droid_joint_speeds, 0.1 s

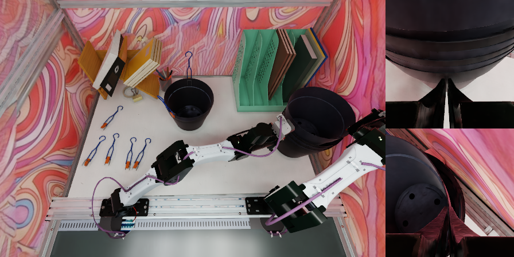R joints -59 63 74 -42 -18 3, 207 -543 302, 68 -55 -49, -69 -70 -19, 1. L joints -70 143 118 16 0 0, 247 -362 152, 35 -92 -16, -94 -35 0, 3. Camera -111 15 849, 50 0 -86, -1 -100 -1

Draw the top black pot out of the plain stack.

[-0.02, 0.08, 0.42, -0.26, -0.03, 0.05, 1.00, 0.00, 0.01, 0.01, 0.00, 0.00, 0.00, 0.97]
